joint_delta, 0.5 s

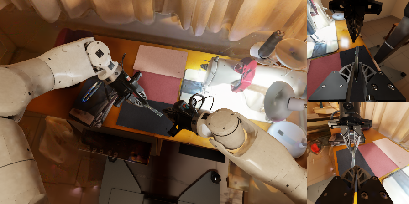R joints -61 -44 36 -117 44 42 7, 386 24 88, 38 69 -62, 88 -48 0, 0. L joints -8 -56 47 -68 -63 -27 -64, 416 105 75, -31 -63 -71, -90 44 0, 10. Camera 117 32 800, 39 5 -92, 11 -99 -1

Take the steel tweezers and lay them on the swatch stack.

R472505521474565522383500 L496537508500496506510490
